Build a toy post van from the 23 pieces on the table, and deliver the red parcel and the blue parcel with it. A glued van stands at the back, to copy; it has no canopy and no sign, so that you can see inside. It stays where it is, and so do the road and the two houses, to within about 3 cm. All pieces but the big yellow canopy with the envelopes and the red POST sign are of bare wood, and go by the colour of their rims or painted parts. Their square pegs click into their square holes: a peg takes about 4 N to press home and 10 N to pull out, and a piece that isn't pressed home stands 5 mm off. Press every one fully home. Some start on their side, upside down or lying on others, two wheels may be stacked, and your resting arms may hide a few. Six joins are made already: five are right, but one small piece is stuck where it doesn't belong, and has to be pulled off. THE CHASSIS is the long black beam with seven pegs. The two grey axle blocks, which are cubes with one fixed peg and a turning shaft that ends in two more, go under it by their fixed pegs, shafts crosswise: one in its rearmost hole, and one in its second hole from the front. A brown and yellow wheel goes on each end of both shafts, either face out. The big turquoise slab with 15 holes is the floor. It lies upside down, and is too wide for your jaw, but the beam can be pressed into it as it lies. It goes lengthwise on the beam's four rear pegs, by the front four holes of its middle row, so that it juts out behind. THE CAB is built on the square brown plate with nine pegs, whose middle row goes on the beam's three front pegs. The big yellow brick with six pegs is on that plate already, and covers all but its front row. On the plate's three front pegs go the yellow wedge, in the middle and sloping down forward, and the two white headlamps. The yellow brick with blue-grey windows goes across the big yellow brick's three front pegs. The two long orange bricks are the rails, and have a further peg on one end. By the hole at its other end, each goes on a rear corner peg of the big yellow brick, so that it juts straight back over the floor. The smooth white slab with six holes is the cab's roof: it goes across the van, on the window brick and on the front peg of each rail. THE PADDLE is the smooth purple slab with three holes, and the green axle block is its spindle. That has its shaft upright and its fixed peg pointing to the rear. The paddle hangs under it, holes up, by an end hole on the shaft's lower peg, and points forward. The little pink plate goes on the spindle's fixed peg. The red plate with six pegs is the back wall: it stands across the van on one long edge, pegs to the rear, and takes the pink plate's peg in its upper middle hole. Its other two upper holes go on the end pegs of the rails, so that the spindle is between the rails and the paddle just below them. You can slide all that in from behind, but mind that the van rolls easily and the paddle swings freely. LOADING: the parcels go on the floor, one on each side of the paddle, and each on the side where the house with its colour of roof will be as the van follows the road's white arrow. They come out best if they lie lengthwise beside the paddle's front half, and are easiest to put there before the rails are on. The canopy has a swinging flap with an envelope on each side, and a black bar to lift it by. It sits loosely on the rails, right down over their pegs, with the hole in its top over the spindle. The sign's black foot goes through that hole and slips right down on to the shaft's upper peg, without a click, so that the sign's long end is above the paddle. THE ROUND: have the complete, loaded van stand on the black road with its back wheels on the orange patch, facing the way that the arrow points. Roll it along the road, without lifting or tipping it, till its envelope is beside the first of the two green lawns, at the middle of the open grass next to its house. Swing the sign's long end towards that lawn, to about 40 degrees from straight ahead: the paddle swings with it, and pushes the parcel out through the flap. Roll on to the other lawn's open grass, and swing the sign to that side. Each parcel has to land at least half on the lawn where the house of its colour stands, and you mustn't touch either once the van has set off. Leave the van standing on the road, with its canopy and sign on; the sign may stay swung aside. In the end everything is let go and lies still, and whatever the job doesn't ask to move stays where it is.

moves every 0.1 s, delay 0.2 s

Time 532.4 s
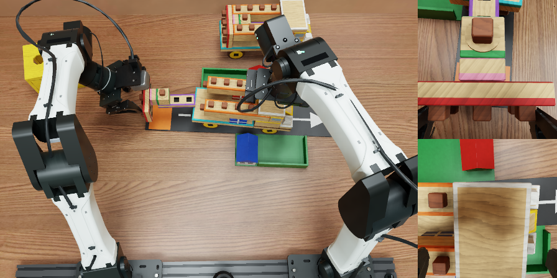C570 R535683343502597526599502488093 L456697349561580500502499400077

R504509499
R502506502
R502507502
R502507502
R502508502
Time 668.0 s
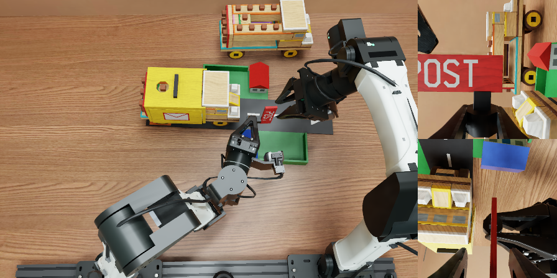C570 R535676330439579499504502400034 L523686330534502594500600498023

R488510492
R490508492
R490507492497500501500
R489506494
R488507494
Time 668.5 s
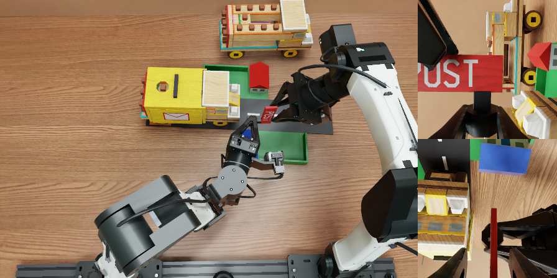C570 R533679330439579498504501400034 L523686330534502594500600498023

R490507494
R492506493497501500500
R493505493
R493505493
R494504493
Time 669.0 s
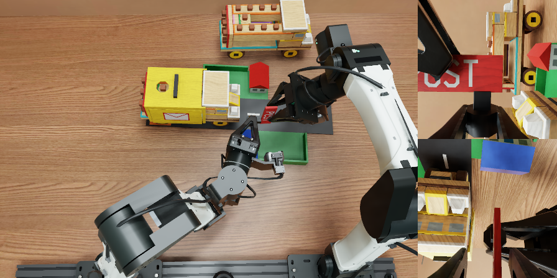C570 R532680330439579499504501400034 L523686330534502594500600498023

R495504493
R496502494
R497500497
R499498498
R499497499
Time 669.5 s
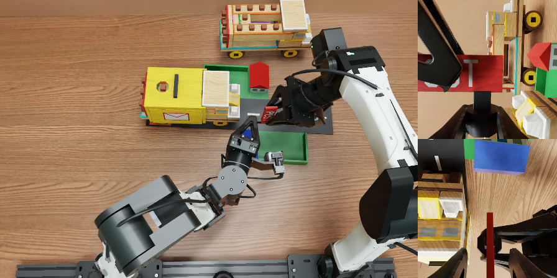C570 R530682329439579497503498400034 L523686330534502594500600498023

R500496499
R500496500
R500496500
R500498500
hold
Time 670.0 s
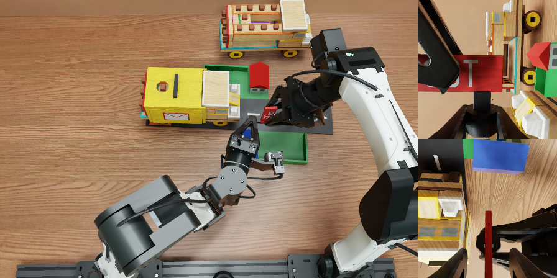C570 R530682328439579497503499400034 L523686329534502594500600498023

hold
hold
R500499500500499501465
R500499500500499501465
R500499500500500501488
hold
